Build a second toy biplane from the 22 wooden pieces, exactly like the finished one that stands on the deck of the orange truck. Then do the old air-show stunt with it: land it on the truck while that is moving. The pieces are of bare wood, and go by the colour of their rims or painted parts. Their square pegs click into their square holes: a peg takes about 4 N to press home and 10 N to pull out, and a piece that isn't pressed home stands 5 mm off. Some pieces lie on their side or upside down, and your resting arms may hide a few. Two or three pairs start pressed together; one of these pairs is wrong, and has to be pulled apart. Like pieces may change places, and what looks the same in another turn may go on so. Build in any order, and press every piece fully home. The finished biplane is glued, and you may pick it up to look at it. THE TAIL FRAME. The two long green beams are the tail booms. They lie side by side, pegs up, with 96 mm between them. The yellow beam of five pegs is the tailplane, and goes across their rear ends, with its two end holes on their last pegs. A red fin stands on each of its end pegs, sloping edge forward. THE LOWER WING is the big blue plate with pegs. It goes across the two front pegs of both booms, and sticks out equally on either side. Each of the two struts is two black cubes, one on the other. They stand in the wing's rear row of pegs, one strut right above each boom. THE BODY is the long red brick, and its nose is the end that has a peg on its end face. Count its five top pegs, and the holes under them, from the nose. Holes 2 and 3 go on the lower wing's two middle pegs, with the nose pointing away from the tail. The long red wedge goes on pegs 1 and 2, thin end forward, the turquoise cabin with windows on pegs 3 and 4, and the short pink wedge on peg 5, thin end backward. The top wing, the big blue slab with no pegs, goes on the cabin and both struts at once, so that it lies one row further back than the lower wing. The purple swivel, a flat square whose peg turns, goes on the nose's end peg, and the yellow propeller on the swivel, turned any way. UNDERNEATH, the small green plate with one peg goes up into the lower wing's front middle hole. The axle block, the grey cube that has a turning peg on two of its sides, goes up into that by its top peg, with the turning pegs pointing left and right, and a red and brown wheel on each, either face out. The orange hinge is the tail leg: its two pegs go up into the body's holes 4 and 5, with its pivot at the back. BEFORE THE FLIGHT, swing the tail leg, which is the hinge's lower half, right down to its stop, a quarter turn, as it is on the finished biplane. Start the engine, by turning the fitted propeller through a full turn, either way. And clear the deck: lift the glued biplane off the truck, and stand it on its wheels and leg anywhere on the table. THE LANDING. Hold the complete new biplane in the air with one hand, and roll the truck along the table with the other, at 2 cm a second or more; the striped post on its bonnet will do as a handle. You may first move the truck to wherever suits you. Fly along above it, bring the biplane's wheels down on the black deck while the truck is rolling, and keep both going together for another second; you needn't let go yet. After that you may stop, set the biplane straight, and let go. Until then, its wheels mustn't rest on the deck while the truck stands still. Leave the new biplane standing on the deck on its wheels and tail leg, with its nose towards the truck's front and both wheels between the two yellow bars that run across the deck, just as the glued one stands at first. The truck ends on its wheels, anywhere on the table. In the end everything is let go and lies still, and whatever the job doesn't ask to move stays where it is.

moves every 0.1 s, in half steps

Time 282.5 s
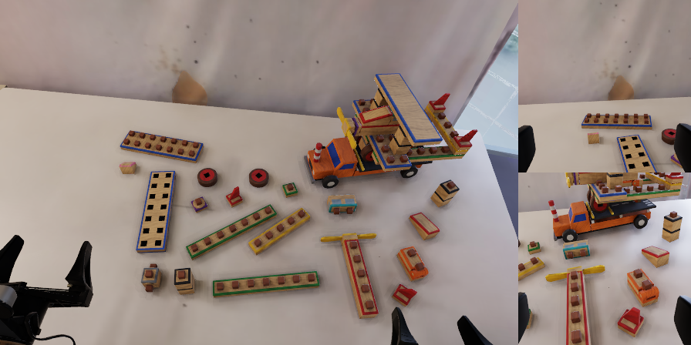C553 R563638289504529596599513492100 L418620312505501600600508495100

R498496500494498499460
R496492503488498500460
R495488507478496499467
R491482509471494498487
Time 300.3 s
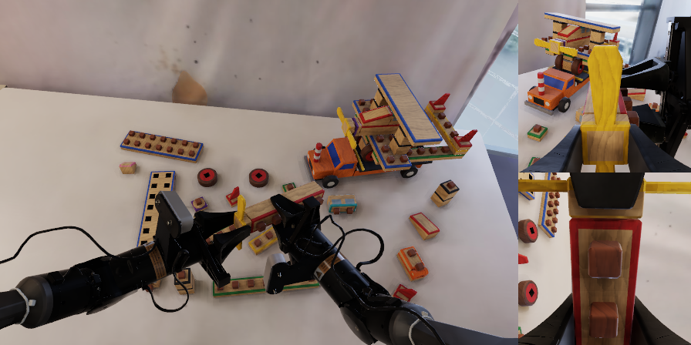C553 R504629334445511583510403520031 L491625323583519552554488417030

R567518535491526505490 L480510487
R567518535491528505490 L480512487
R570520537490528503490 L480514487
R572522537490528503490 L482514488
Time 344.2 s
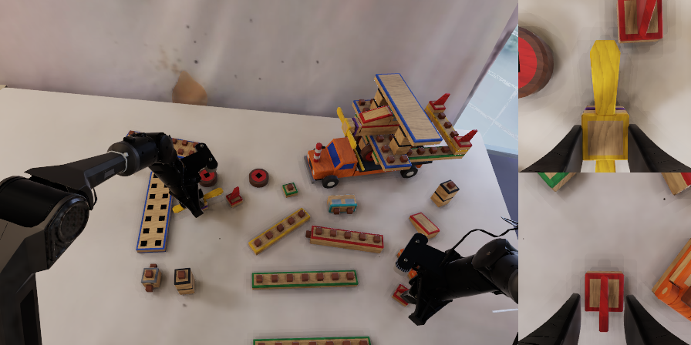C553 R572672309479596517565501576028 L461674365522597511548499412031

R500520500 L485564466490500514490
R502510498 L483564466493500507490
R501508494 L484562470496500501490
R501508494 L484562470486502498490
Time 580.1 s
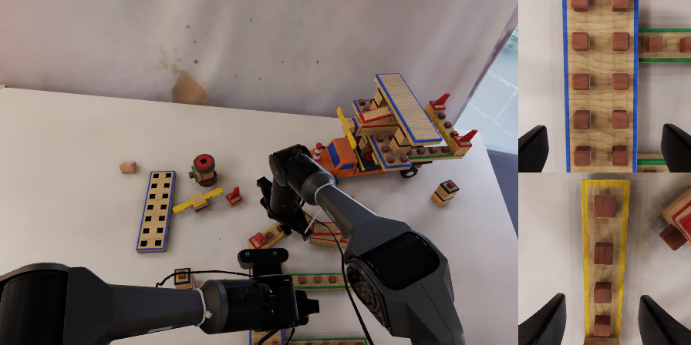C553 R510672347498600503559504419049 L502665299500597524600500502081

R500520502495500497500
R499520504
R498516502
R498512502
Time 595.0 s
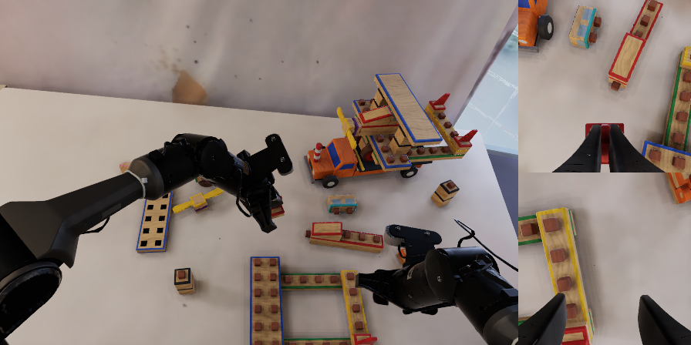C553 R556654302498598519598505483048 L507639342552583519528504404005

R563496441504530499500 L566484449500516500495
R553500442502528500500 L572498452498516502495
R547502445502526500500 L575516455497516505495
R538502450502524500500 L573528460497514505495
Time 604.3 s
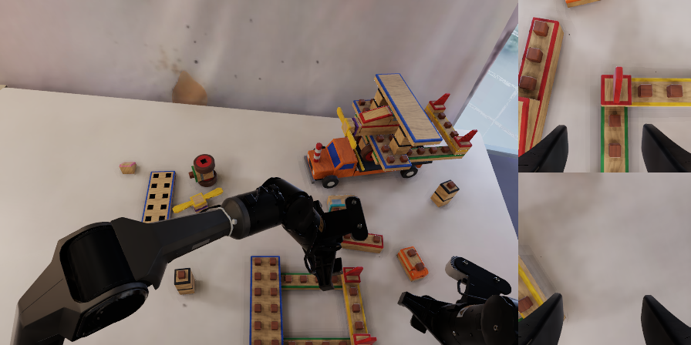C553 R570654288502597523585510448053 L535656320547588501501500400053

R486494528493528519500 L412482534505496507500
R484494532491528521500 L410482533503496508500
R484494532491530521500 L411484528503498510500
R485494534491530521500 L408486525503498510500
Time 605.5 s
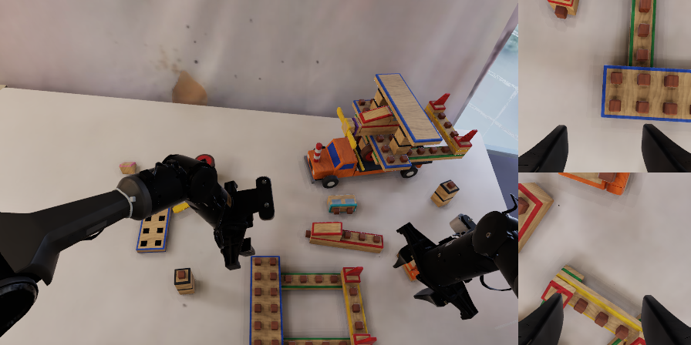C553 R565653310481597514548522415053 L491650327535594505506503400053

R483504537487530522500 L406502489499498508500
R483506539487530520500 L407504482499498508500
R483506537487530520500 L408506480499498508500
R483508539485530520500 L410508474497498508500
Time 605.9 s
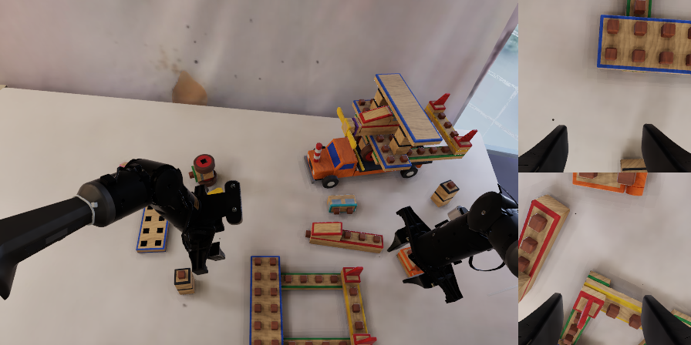C553 R564654317474596513533521408053 L477651325531595505508502400053

R483508539485530522500 L409510470497498508500
R483508537485528522500 L413512468497498508500
R481512541483530523500 L414518463497498508500
R482516547481534525500 L418522461497498508500
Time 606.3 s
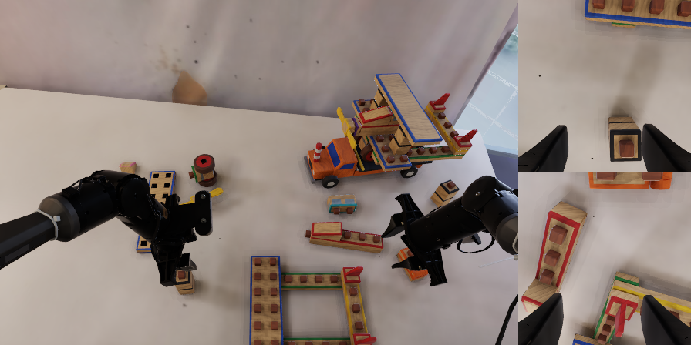C553 R562656325467594511517517403053 L464652320528596504510501400053

R485512536485528520500 L437518468499498506500
R483514539483530523500 L459526477
R481518541481530525500 L476536485498500502500
R484514532483526521500 L485530492
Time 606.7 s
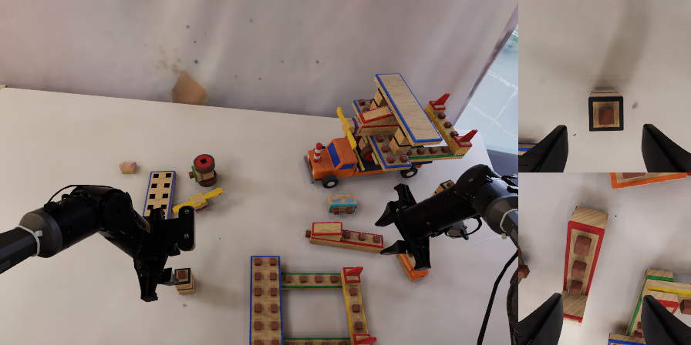C553 R560659333459591510501511401053 L457656315525597502509499400053

R483516526484524518500 L492518499
R483514523484520516500 L496510501
R481516523486520516500 L498508500
R484510514488514514500 L498508500
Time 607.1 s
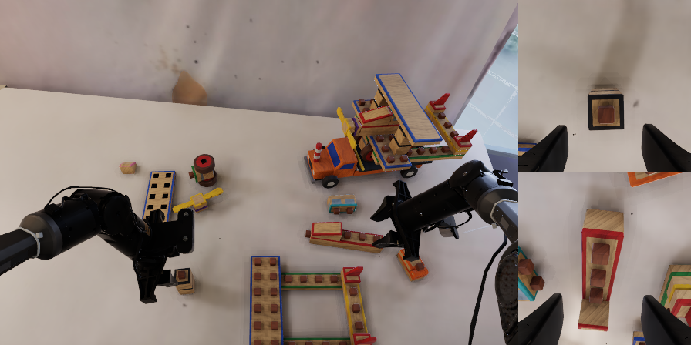C553 R559662338455589509490505401053 L457657315525597502508500400053

R483510506491510511500 L498508500
R482510502493506509500 L498506500
R482512502495506507500
R484514504495506507500
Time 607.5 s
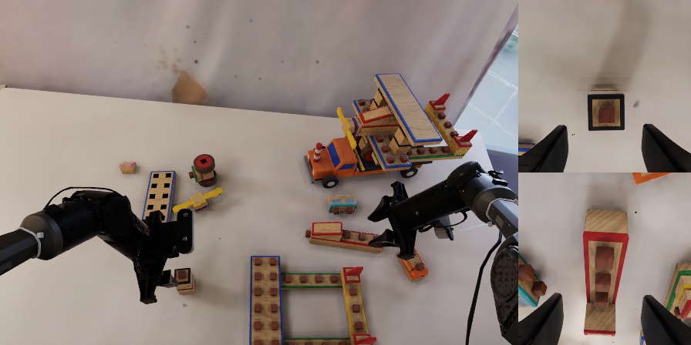C553 R558664339452587509487503401053 L457658315525597502510500400053

R484514504495506505500
R482514504495504505500
R484510504497504505500
R486504502499504504500
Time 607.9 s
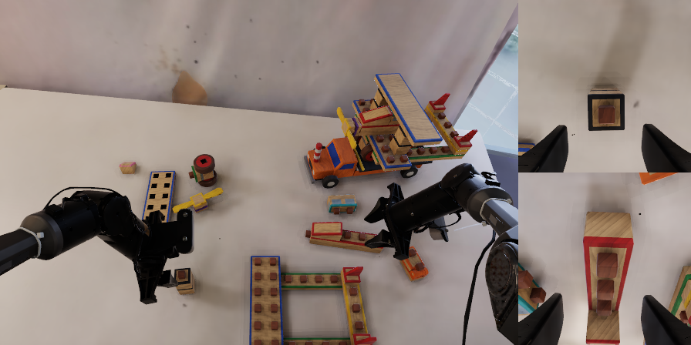C553 R557667340452587508485501401053 L457658315525597502510499400053

R490500501
R490500497
R489500495
R491500495
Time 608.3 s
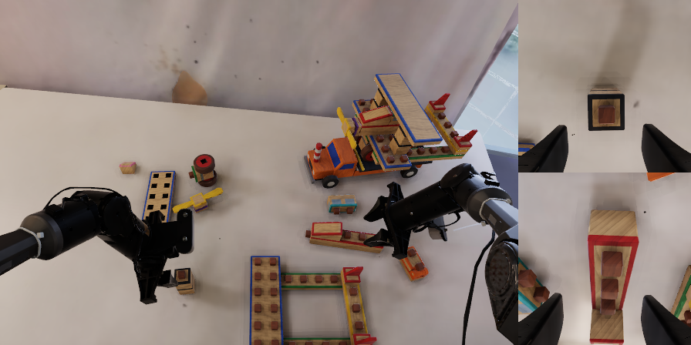C553 R556667341451587509485502401053 L457658315525597502510499400053

R491500495
R493500495
R495500495
R499500496
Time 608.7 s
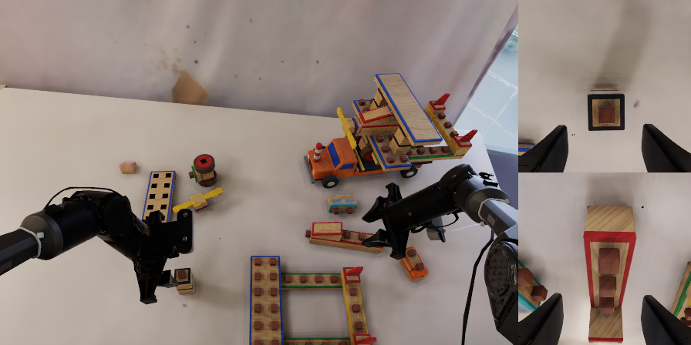C553 R556667340451587509484501401053 L457658315525597502510499400053

hold
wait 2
R490514497 L506516497
R480528499498498500500 L512532496
R482526500 L510530497
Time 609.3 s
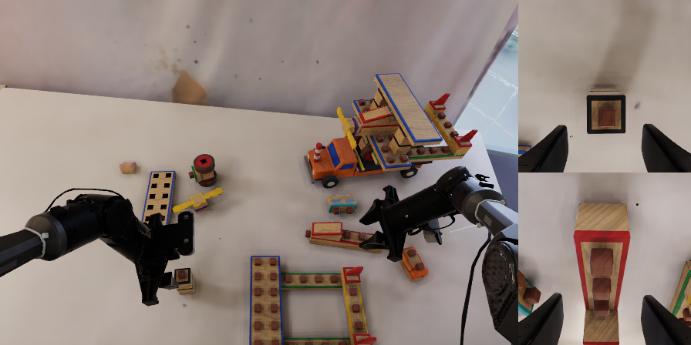C553 R554669339450586508484499401053 L457661315525597502511499401053

R484530504 L512528498
R487530506 L512526500
R489530508 L514526500
R491526507 L512522498
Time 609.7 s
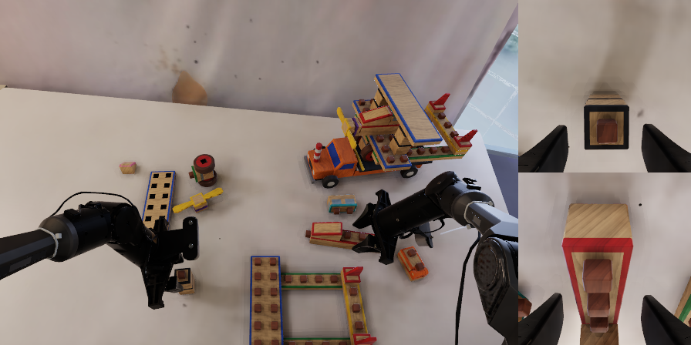C553 R551673340450586507484498401053 L458665315525597502511499401053

R493522505 L510518499
R493520505 L510516499
R493520505 L510516499
R493522505 L510518499
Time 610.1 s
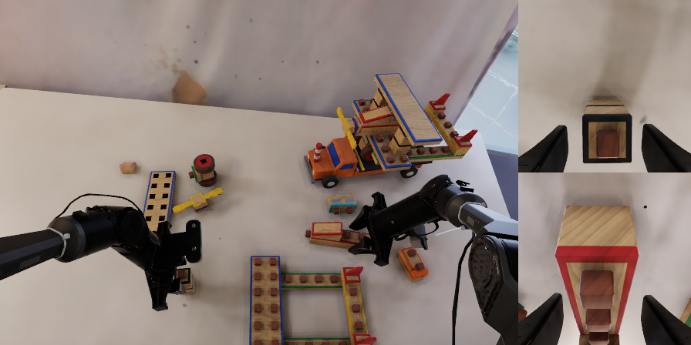C553 R550675340450586507483499401053 L459668315525597502511499401053

R493520505 L510516499
R497514505 L508510499
R499510504 L506504497
R501506504 L504502497
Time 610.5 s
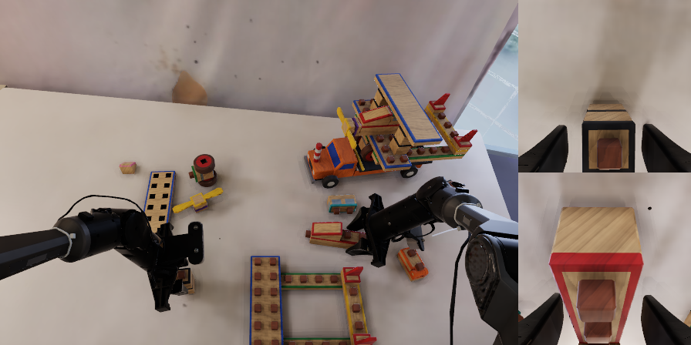C553 R549676340450586507483499401053 L459670315525597502511499401053

R503506504 L504500497
R503506504 L504500497
R501506504 L504500497
R501504504 L504500497
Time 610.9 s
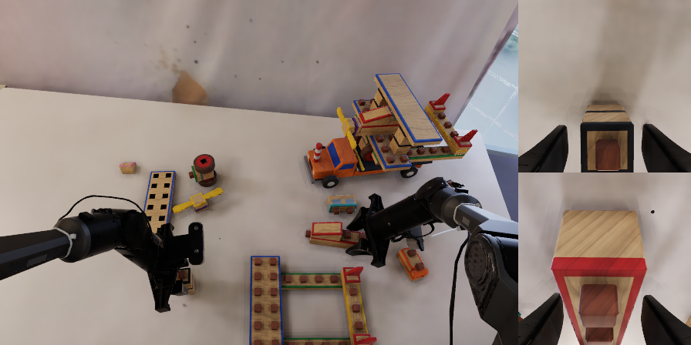C553 R549677340450586507484499401053 L460670315525597502510499401053

hold
hold
hold
hold
R500500500500500500460 L500500500502500500460
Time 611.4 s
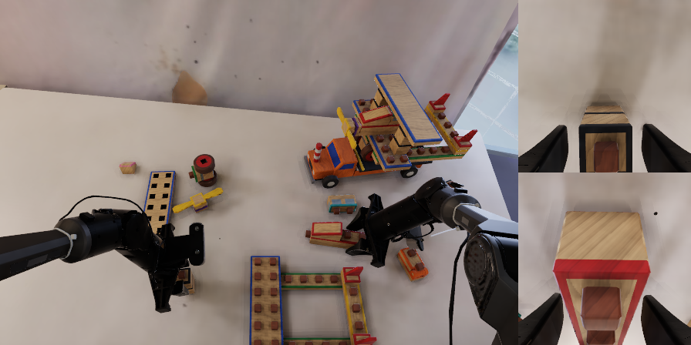C553 R549677340451587508484500401053 L460670315525597502510499401053

R500500500500500500460 L500500500500500500460
R500500500500500500461 L498500500500500500461
R500500500500500500470 L500498500500500500470
R502480498498500500469 L498486498500500500470
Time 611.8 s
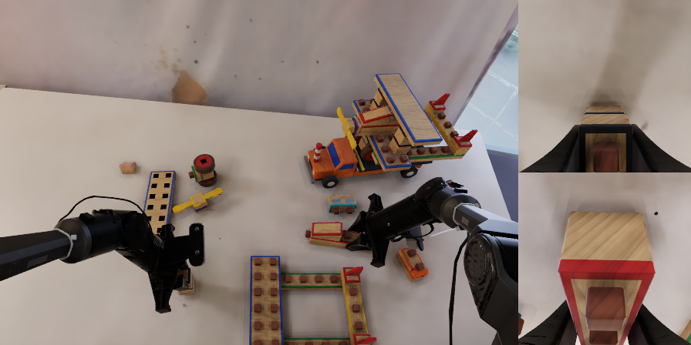C553 R549677340451587508484500401031 L460670315525597502510500401031

R502460498498500500469 L498472498500500500470
R509434495502508500490 L496452501
R517408494508516497490 L496436503
R523398491511526494490 L497450505
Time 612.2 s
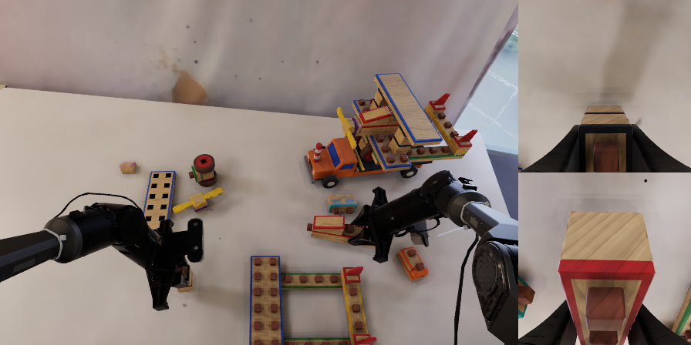C553 R549668340451587512480502402031 L460664314526597502509500400031

R528400482511532494490 L496470503
R526426482509528495490 L494486503
R530428482511532494490 L495490505
R533426479514536496490 L497490505
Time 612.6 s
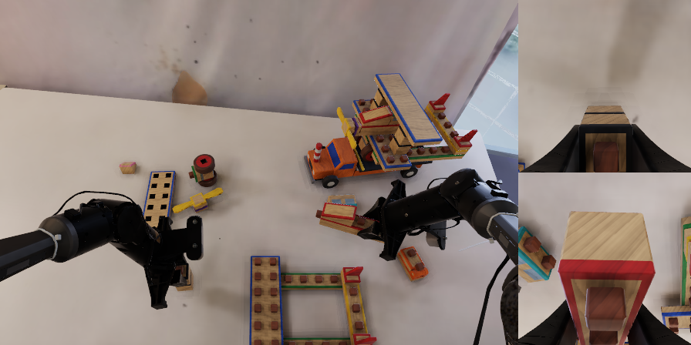C553 R552656337456587524465508407031 L460662314526597502509499400031

R528442484512530496490 L497490506
R530446484512532496490 L497492505
R532446480512536498490 L497494505
R537448479512544500490
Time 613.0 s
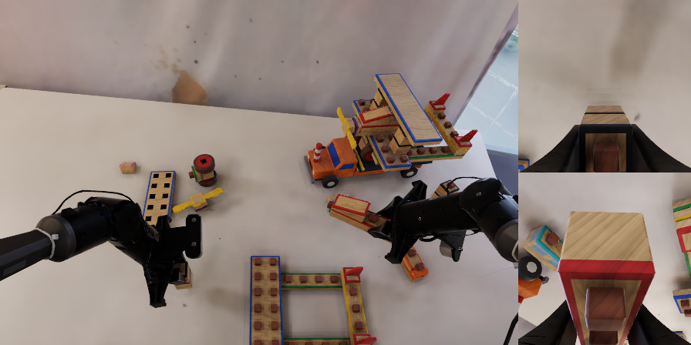C553 R555647334462585536450513414031 L460661315525597503509500400031

R542454480512546500490
R545472488508548503490
R548484493505548505490
R551500501501548506490
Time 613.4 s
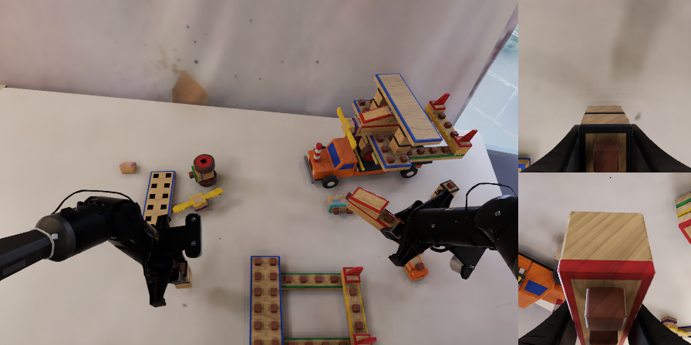C553 R561644331470584546431514429031 L460661315525597503509500400031

R551510507499548508490
R552522513495548509490
R555532517493548509490
R555546519489548512490
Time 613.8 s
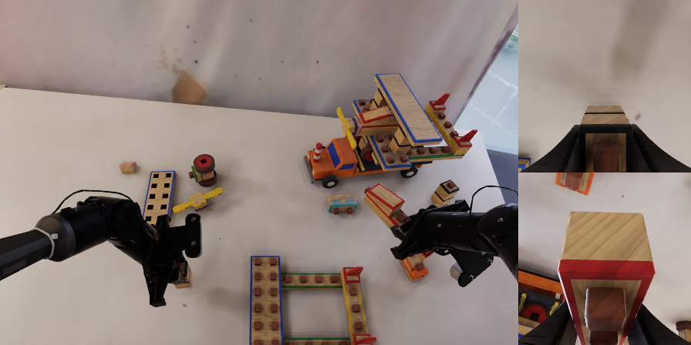C553 R567648333477584550417509446031 L460661315525597503509500400031

R553552515489544512490
R540538511493532507490
R533532508495528507490
R529530508495524507490
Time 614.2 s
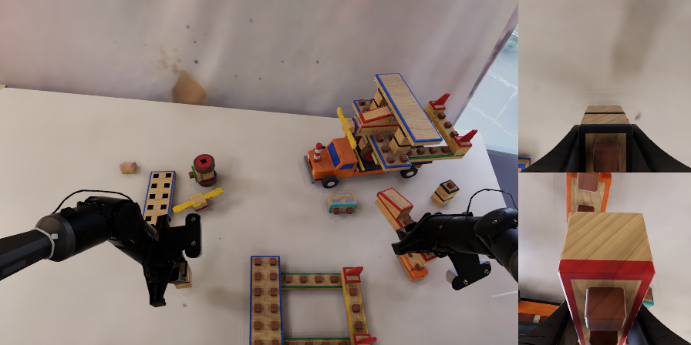C553 R574656335483586548407502462031 L460661315525597503509500400031

R529530506497524506490
R523522505497520505490
R517516504500514502490
R512514502500510502490
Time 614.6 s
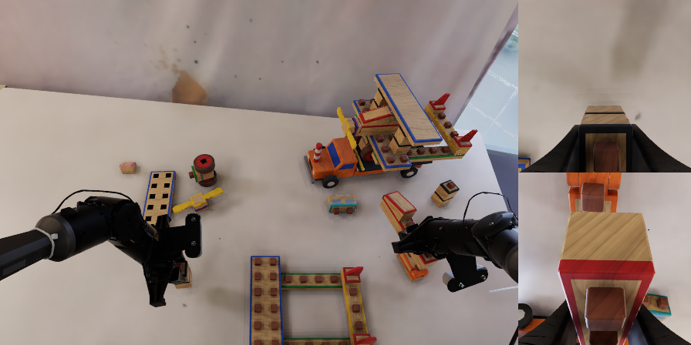C553 R576660335484587548405499470031 L460661315525597503509500400031

R512516502500506500490
R512516500
R510516501502504500490
R510516501
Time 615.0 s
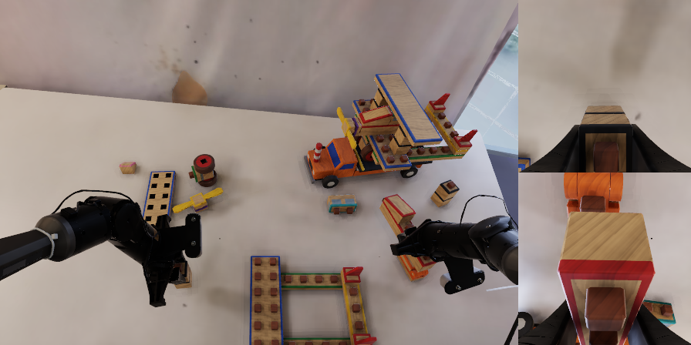C553 R576663335485587547404499471031 L460661315525597503509500400031

R510512503
R510506503
R510500501
R508498501
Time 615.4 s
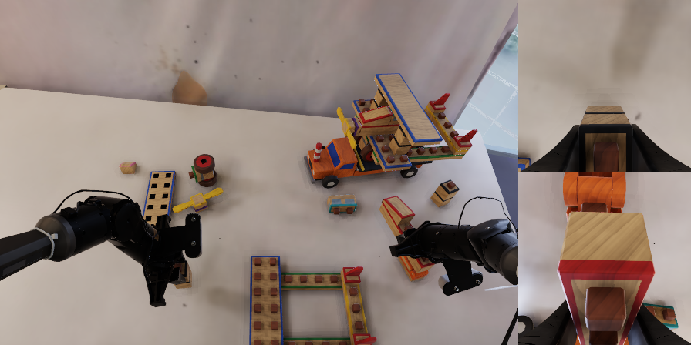C553 R577665335485587548404499471031 L460661315525597503509500400031

R508498499
R508498501
R508498499
R504496499
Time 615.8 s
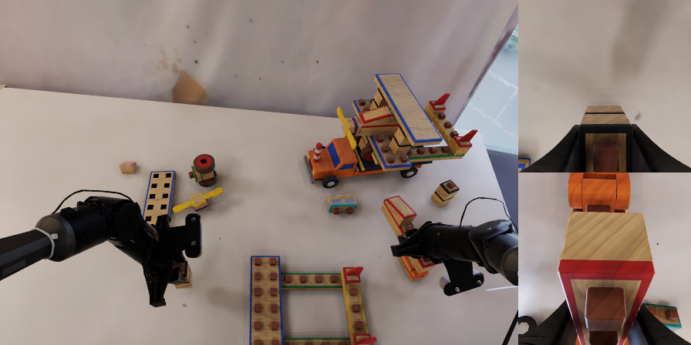C553 R577665335485586548404499472031 L460661315525597503509500400031

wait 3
R502500502500502500490
R506500503
R506502503
R505506503
R502506502
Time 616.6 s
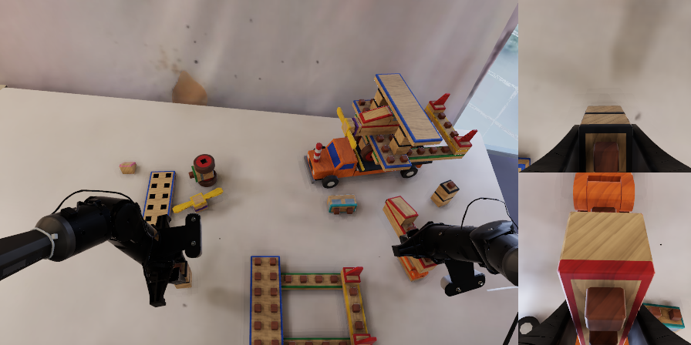C553 R578665335486586548404499473031 L460661315525597503509500400031

R500508502
R500510502
R500512500
R500512500
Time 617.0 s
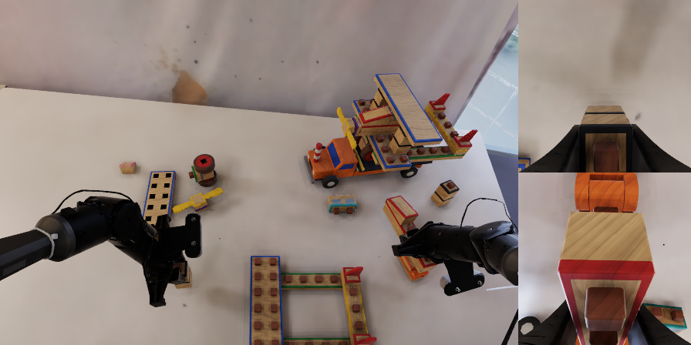C553 R578666336486586549404499474031 L460661315525597503509500400031

R500512498
R498510498
R500508498
R500508500
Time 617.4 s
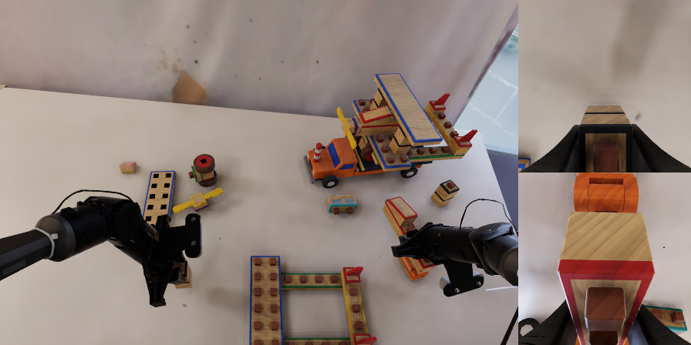C553 R578666336486586549404499474031 L460661315525597503509500400031

R500506500
R498506500
R500504500
hold
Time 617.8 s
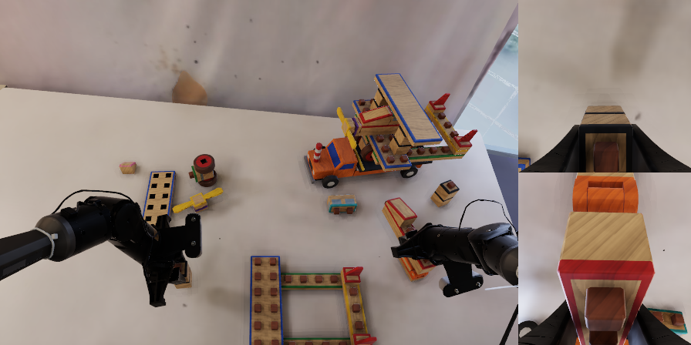C553 R578667335486586548404499474031 L460661315525597503509500400031

hold
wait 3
R500504500
R500508500
R499522494496500501490
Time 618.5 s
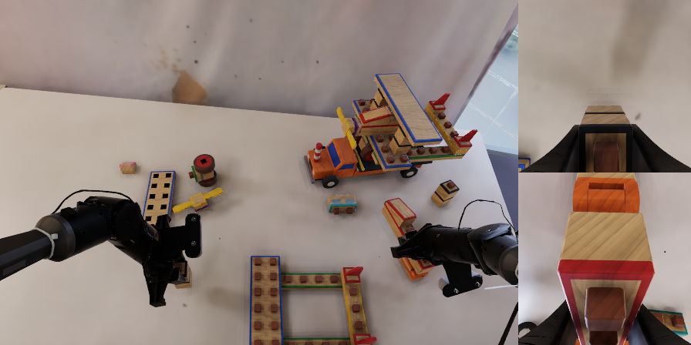C553 R578668336486586548404499473031 L460661315525597503509500400031

R496538486492500503490
R490552473482500504490
R483568462473498508490
R485564462477500511490
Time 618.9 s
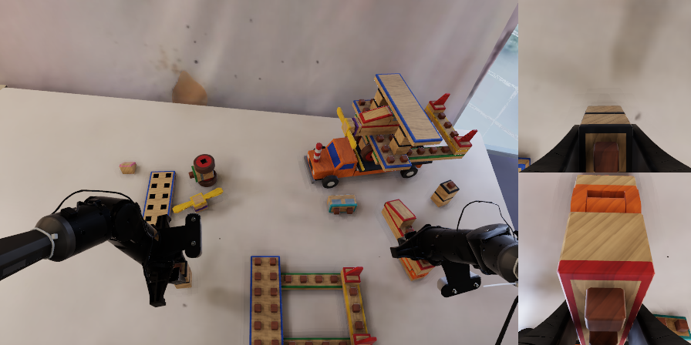C553 R579669336485587547403498474031 L460661315525597503509500400031

R488558459486500512490
R486556459491498505490
R482554460494496499490
R484558460483496494490
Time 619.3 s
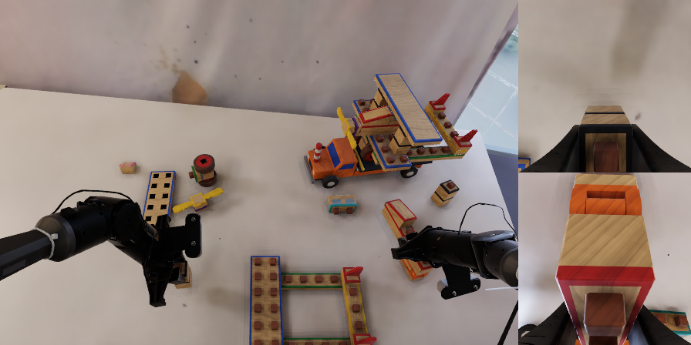C553 R579669336485585551403498475031 L460661315525597503509500400031

R484560460475496493490
R487558461474498502490
R488556459477498507490
R493530477489496506490
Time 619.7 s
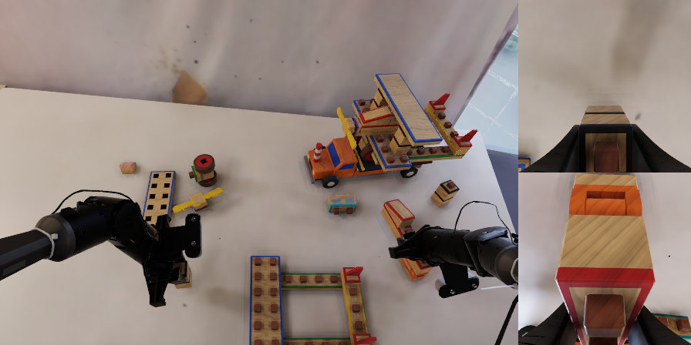C553 R578669336487586549403500475031 L460661315525597503509500400031

R499506490496496501490
R499502494498496500490
R500496498500498500490
R499498496
R499498496
R499498496
R499498496
R499498496
R499498496
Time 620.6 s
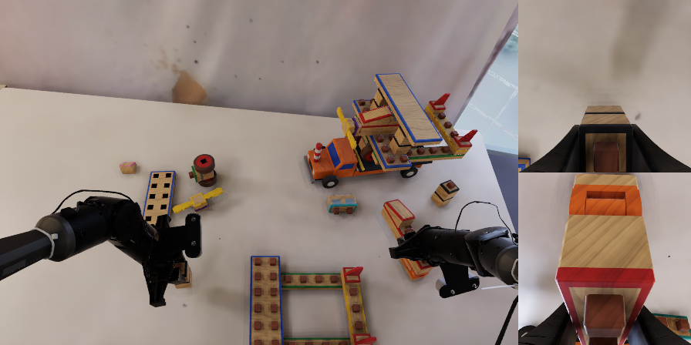C553 R578669336487586549403499475031 L460661315525597503509500400031

R499500496
hold
hold
hold
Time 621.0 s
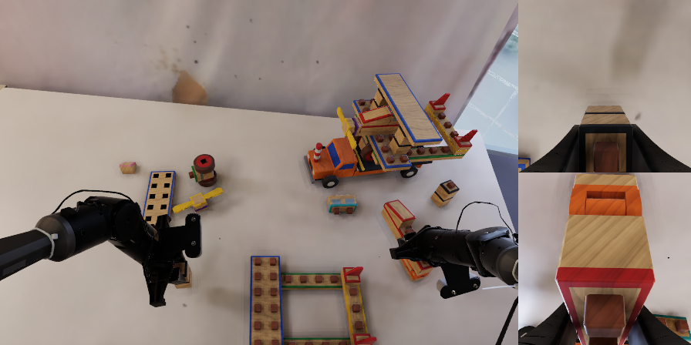C553 R579669336487586549403499474031 L460661315525597503509500400031

hold
R498482500
R498464502
R480438513506492499490
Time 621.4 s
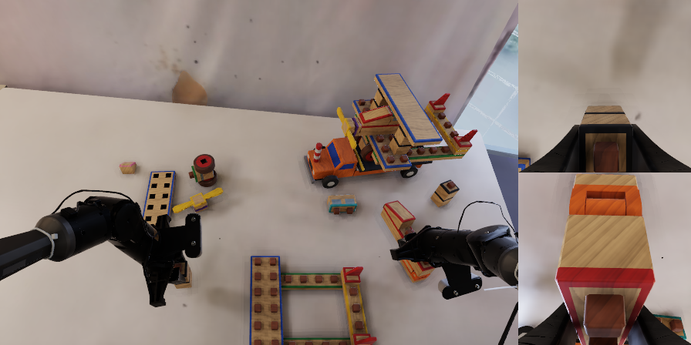C553 R578667335486587547404499473031 L460661315525597503509500400031

R463418525512482496490
R438408535519470493490
R420408537521462491490
R410412535523458491490
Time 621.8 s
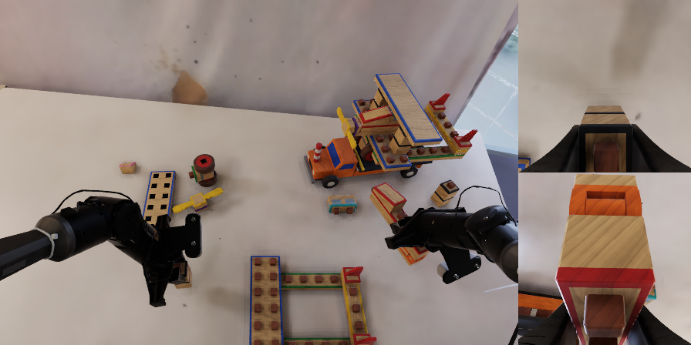C553 R569655339481583552409504459031 L460661315525597503509500400031

R408414533523458491490
R405418525525456491490
R401422518525456491490
R402434507521458493490
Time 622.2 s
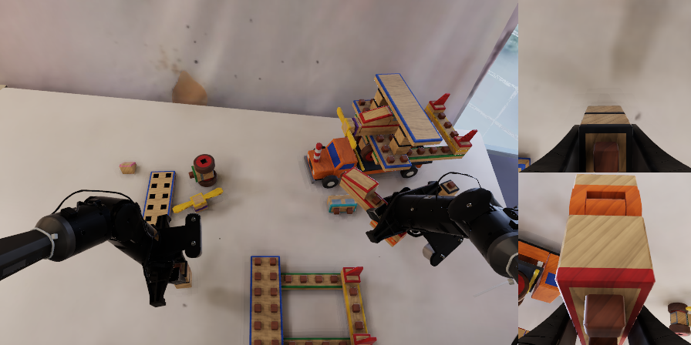C553 R556645342472579554420512441031 L460661315525597503509500400031

R405444499517460494490
R423458498514468496490
R424470490510468497490
R421478483510466497490
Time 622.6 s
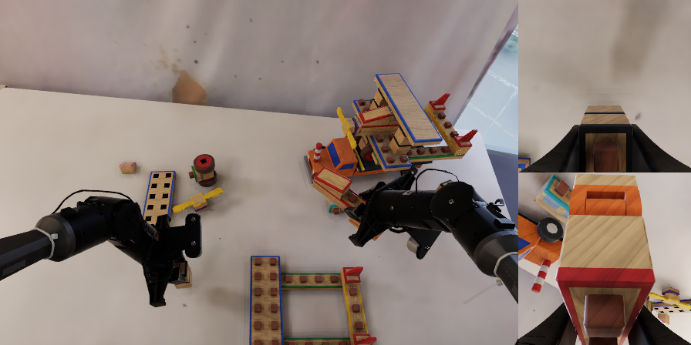C553 R544640340464578552433517428031 L460661315525597503509500400031

R427482482508468497490
R428492474504468497490
R427502466500468500490
R431504465500470500490
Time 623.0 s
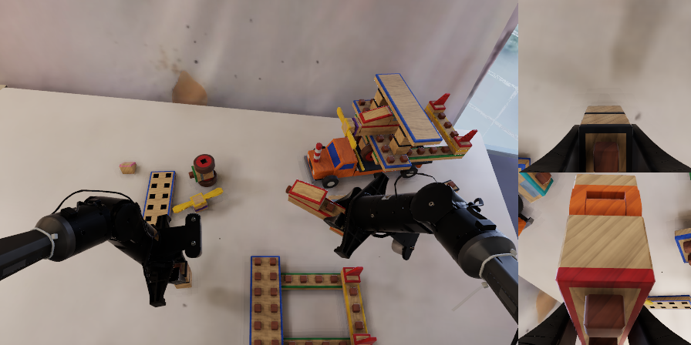C553 R531640335456579544450519416031 L460661315525597503509500400031

R433514457498470498490
R435522450494470499490
R438526448492470501490
R444532443490470499490
